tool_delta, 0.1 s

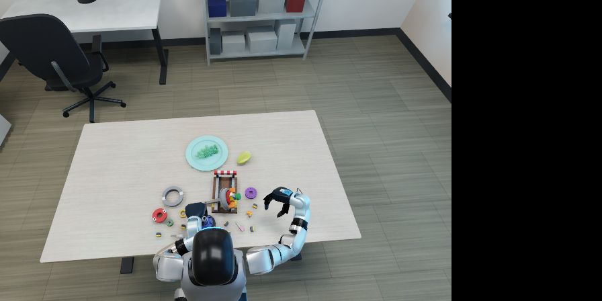R 197 1065 398, -48 57 -67, -81 1 59, 46, tips -56 55 113, -54 110 120, -62 49 36. L -111 1119 385, 17 98 -4, 15 2 99, 20, tips 1 68 122, 1 97 129, 42 42 54. Camera 1215, -1 83 56, 100 1 0

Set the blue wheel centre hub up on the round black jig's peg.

R500500500500500500497i500500500 L501500511501500500482i500500500
